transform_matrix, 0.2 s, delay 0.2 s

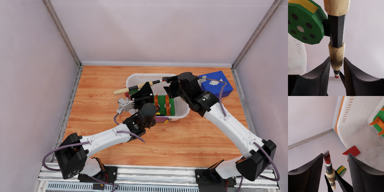R 382 -37 303, 81 27 -53, -50 -17 -85, 46. L 354 59 312, 97 26 -3, 2 2 100, 23. Camera -89 48 970, 51 3 -86, 3 -100 -1
right matrix: 0.321 -0.499 0.805 0.382 -0.947 -0.167 0.274 -0.037 -0.002 -0.850 -0.526 0.303; gripper: 0.046
left matrix: -0.260 0.023 0.965 0.354 0.966 0.016 0.260 0.059 -0.009 1.000 -0.026 0.312; gripper: 0.023

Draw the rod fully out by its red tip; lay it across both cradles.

right matrix: 0.335 -0.458 0.823 0.395 -0.942 -0.156 0.297 -0.032 -0.007 -0.875 -0.484 0.312; gripper: 0.045
left gripper: 0.000
